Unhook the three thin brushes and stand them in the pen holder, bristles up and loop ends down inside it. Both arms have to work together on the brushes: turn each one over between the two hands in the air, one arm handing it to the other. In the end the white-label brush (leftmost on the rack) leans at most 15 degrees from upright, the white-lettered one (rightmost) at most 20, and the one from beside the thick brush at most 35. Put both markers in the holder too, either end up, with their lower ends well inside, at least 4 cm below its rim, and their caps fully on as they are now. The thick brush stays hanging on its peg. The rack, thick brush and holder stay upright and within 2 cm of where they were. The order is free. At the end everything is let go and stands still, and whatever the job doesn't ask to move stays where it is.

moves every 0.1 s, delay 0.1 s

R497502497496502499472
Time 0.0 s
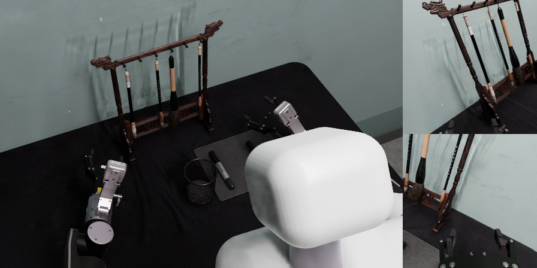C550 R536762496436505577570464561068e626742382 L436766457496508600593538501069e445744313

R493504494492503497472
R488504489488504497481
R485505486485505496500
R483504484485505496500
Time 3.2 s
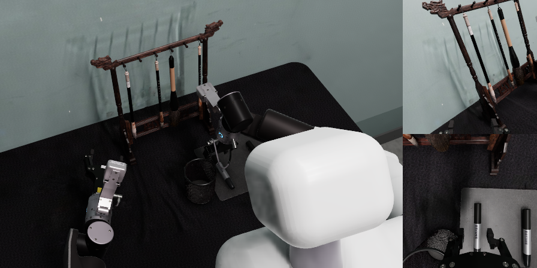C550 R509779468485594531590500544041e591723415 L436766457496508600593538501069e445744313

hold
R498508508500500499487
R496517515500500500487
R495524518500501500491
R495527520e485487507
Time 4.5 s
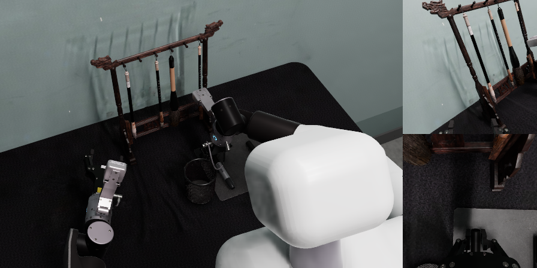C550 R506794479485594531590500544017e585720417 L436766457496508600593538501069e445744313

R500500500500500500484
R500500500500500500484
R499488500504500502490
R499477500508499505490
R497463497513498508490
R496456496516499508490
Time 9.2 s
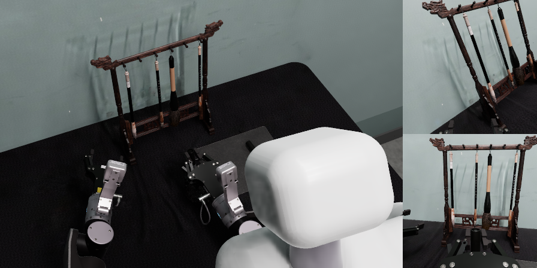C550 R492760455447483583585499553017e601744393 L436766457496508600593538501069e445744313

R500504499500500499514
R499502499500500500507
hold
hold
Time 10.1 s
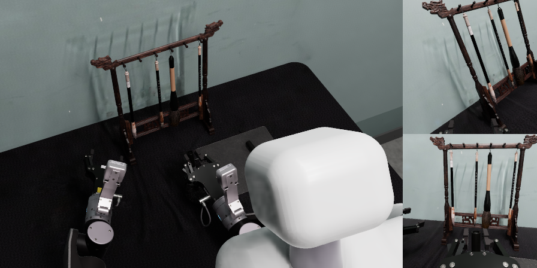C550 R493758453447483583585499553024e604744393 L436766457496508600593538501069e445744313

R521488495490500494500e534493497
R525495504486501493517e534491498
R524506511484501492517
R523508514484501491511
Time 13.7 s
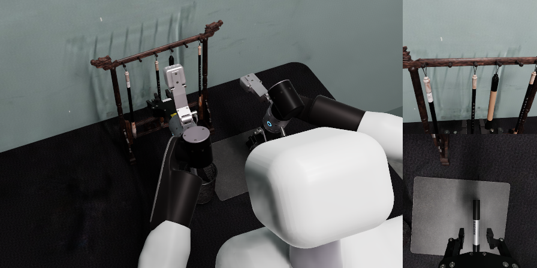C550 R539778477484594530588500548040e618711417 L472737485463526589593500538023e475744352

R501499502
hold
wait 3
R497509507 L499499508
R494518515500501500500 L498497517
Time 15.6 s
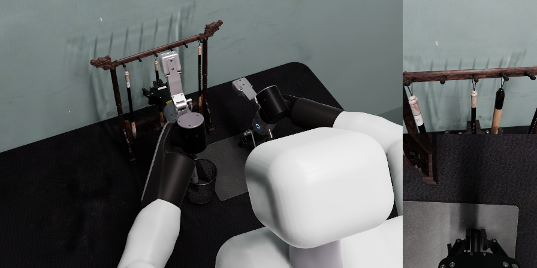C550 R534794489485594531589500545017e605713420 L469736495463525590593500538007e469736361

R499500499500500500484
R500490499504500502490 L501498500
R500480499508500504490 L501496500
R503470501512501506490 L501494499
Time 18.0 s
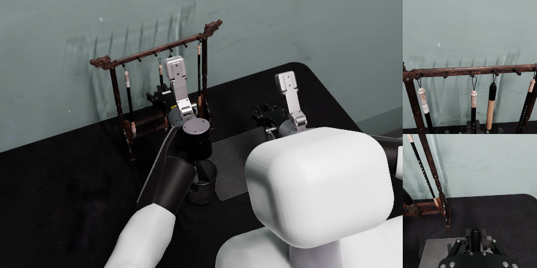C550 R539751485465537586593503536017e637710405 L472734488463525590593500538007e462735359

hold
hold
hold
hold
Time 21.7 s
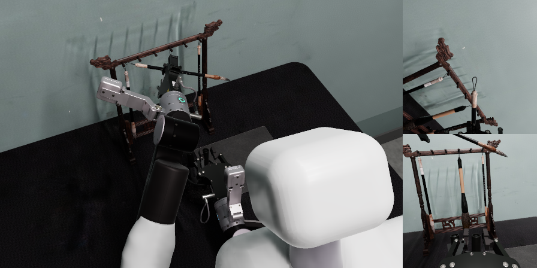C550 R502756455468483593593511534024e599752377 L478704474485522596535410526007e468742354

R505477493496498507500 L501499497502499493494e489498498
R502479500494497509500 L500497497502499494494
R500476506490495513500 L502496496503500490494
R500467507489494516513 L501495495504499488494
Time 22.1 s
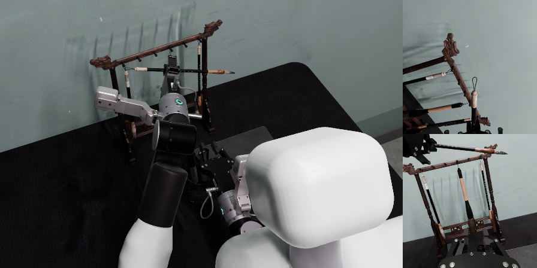C550 R502746454465488593589529537024e603752375 L479702472487520597522405523007e467742352

R500468508489494515513 L502496495504499488494e498502495
R500467508490495515509 L503497495504500488494e494501495
R500467508490495516500e500500499 L501496495503499489494
R500468508490494516500e499501498 L501497495503499489494
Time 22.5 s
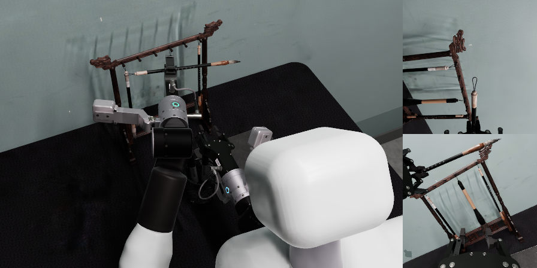C550 R502734457459496591576553537036e605751376 L479701470489517598505402518007e467744350

R501470507490495516500 L502496495504499488494
R501471507490495516500 L501499497502499493494e493499497
R500472508489494516500 Le485495500
R501472509490495516500 L499498500
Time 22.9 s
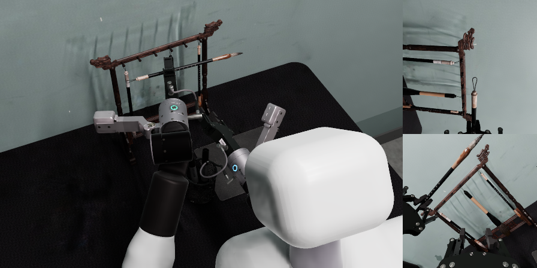C550 R502724459451501587558575532036e604752376 L480700469490515598494401515007e468744349

R502471508490495516500
R502474508490494515500
R503473509490495516500 Le490497500
R503475509490495516500 Le489496500
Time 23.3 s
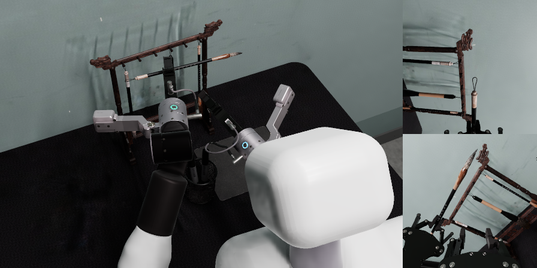C550 R502714462444503583537590522036e602752377 L480700469490515598494401515007e465743350

R502475509490494516500
R502484506495497509500
R503485506496498508500
R501487505493497510500
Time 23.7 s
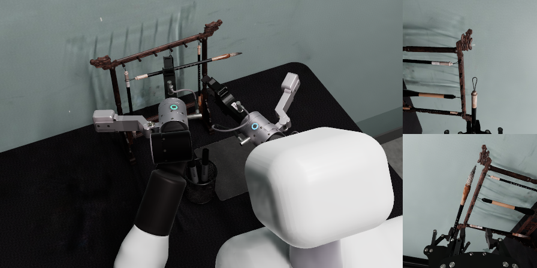C550 R502708464438503579521597513036e599752377 L480700469490515598495401515007e463743350

R502484506494497510500
R501490503497498506500 Le491496500
R502492503497499504500 Le491496500
R500493502496498505500e501497507
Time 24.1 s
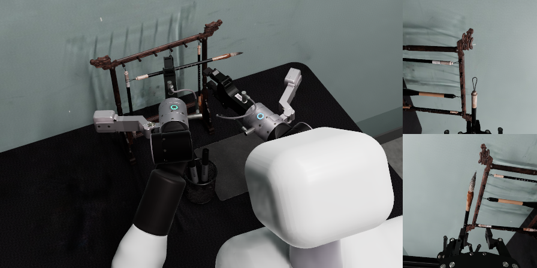C550 R503704466436502577511599506036e597752378 L480700469490515598495401515007e462742350

R500490503497498506500e502497508
R501491504497498505500
R501492504497498505500
R501493504497498505500
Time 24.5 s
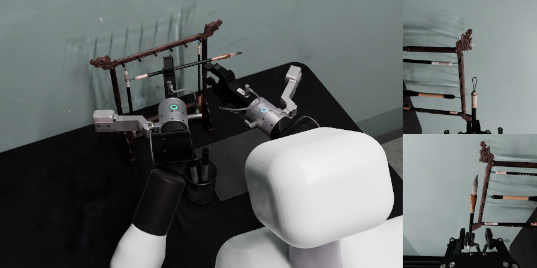C550 R503700467433501574503600502036e597751380 L480700469490515598495401515007e462742350

R500496502498499503500
R500498502
hold
hold
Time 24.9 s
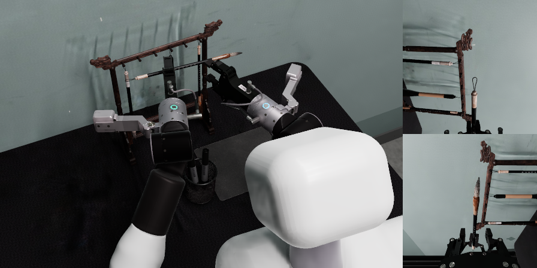C550 R503699467433500574500600500036e595751381 L480700469490515598495401515007e461742350

hold
R494501509
R488502517
R486500517
R486499514
R489498510e500493515
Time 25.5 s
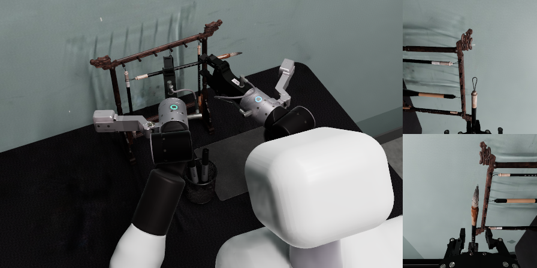C550 R499700474433500574500600500036e593749384 L480700469490515598495401515007e461742350

R492499506e504493514
R497499503501500499464
R498500501500500500464
R499500500500500500477
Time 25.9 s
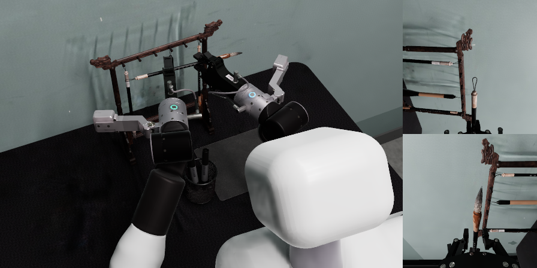C550 R497700476433500574500600500007e592748388 L480700469490515598495401515007e461742350

R499501500500500500494
R499500500500500500494
R499500500500500500494
L500500500500501500524
L500500500500501500524
L499500500500500500519
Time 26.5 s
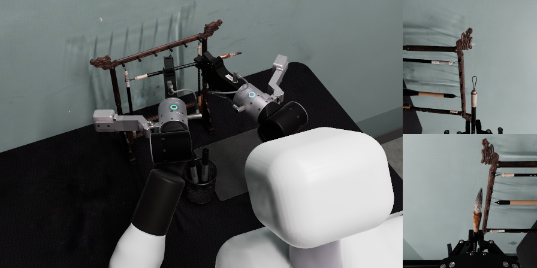C550 R497700476433500574500600500007e592748388 L480700469491515598495401515025e461742350

L499501500500499500505
hold
hold
hold
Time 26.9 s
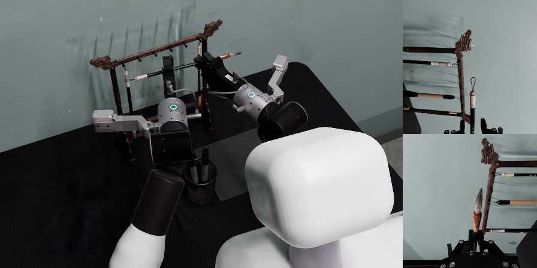C550 R497700476433500574500600500007e592748388 L480699469490515598495401514030e460742348

L499499486
L497497473
R501502498502499496494 L493499466502502504500
R501503496503498493494 L492503465503504509500
R501502497503499494494 L492506472502503508500
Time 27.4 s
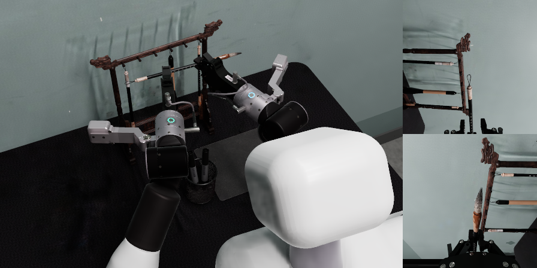C550 R497701475432502573505600502007e594747389 L479699457493512599501401513030e456744340

R501502495505498490494 L494510479502505511500
R500506491507497485494e518491514 L495514481504507515500
R502505491509497483494 L492518481504507517500
R501505490509497483494 L493520482503507517500
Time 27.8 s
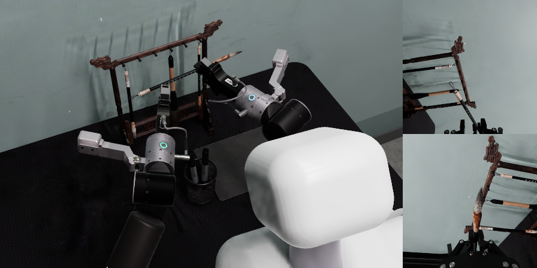C550 R497703472430509571523597511007e599744393 L478703449501506600521402505030e447743324

R502505491508497483494 L493519483503507517500
R501505490508497483494 L493519482503507517500
R502504491509497483494 L493520482503507518500
R501505489509496483494 L494521483504508518500
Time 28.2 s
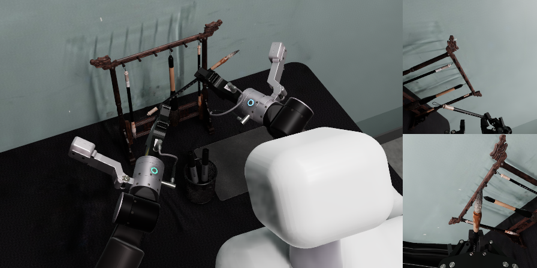C550 R497706468431518570545586523007e605740398 L477710442512501599545411496030e438737308

R502506489509496484494 L494522484504508517500
R501507488509496484494 L493525484503507517500
R502508487509497484494 L494526485503507518500
R502507486510496484494 L495527485503507518500
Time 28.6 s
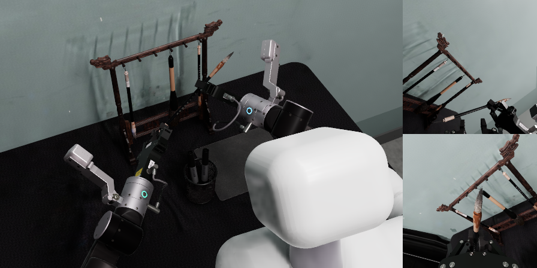C550 R498709464432525569562569536007e609736402 L476718435525498597564425483030e432728297

R502508485511496485494 L496529486503507517500
R503508485511496485494 L497530486503507517500
R502511482510495485494 L498532486503507517500
R503510482511495485494 L499533487503508517500
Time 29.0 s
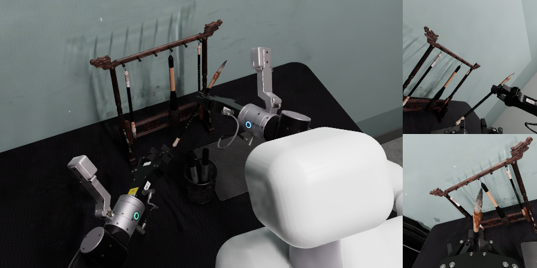C550 R499712457434529569573548549007e612732404 L476728429536500593578445470030e428720292

R503511481511495485494 L499536488503508517500
R503511481512495486494 L499537489503507517500
R502507488507497492494 L499524493501504510500
R502508488506497492494 L500523493502504509500
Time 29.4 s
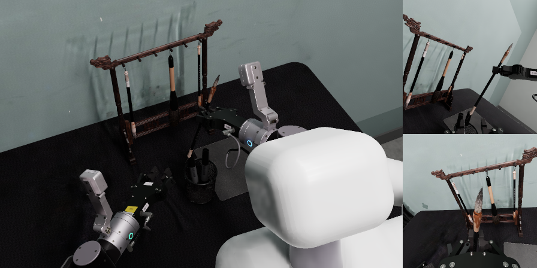C550 R500716451435530570576527559007e616730405 L476741425544505589584463460030e427718291

R503509484510496489494 L503529491504507514500
R502507487507497492494 L501524494502504510500
R502507488505497492494e502502497 L500519496502503509500
R502507489507497491494e501502497 L501522494503505511500
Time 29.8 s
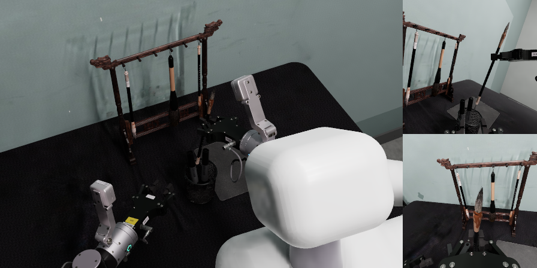C550 R501719446436531571576509565007e617729405 L478751422550509586586480452030e427718291

R501508487506496492494 L501522494503505510500
R501506491503498495494 L500512497502502505500
R501502497 L500510498501502504500
L501511497501503505500
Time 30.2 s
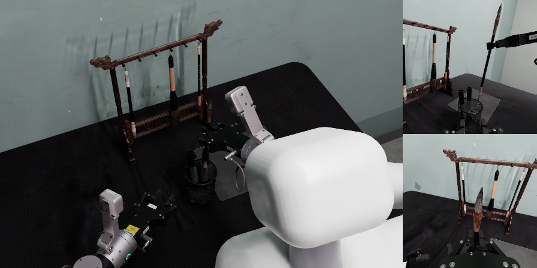C550 R501721443436531570574501567007e618729405 L478757420553512584584490447030e427719292

L500511497501502505500
Re499506495 L500508498502502504500
Re499507494 L500507499502502504500
L500507499501502504500
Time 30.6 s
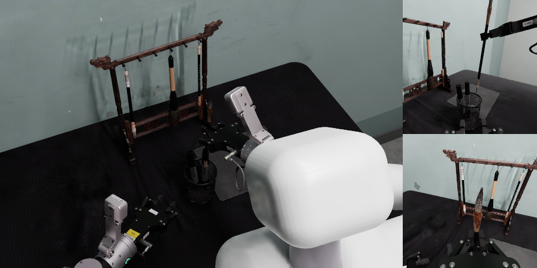C550 R501721443436531570574500567007e617730404 L478761419555514582583496445030e428720292

L501507498501502503500
L501507498501501503500
L500505499
hold
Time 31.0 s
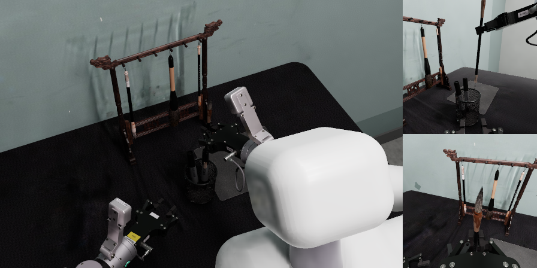C550 R501721443436531570574500567007e617731403 L479764418556516581582499443030e428720292

Re499505495
Re499505496
hold
hold
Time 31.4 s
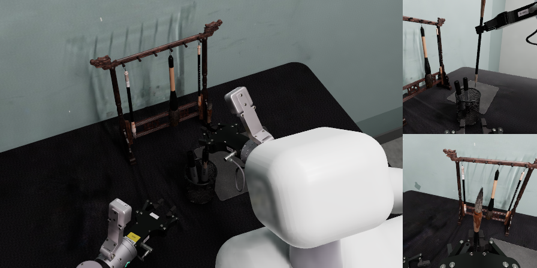C550 R501721443436531570574500567007e617732402 L479764418556516581582499443030e428720292

hold
R499507500
R498514499500500502494
R499527499
R501536500
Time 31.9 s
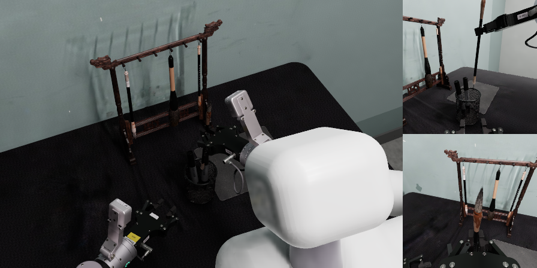C550 R500725442435529570574502567007e619733401 L479764418556516581582500443030e428720292

R502540500
R502540500
R502538499
R502537498
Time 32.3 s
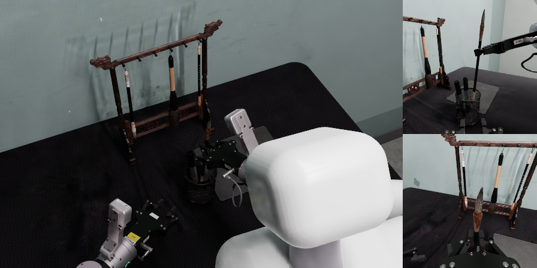C550 R500739442435529570574502567007e622734397 L479764418556516581582500443030e428720292

R503533498 L497496509500496501488
R503530498 L493491518499492501488
R502519499e502505491 L492485526499488500492
R501512500e501504493 L490482531500486500500
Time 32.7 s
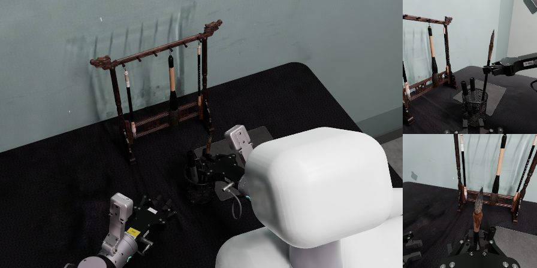C550 R501749441435530570574502567007e624735395 L475762424546518587589500454019e428722294

R501506501 L495484522500490499500
R501503501 L494484522500490499500
L491484528499487500500
L494484523500490500500
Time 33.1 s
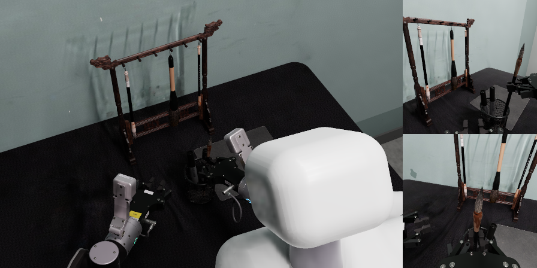C550 R501750441435530570574502567007e624736393 L471758435529520594596499471019e431727297

R501501501500500500515 L495483523500490499500
R501501501500500500515 L491484528499487500500
R501501501500500499512 L496485523500490499500
R503501497 L495485523500490499500
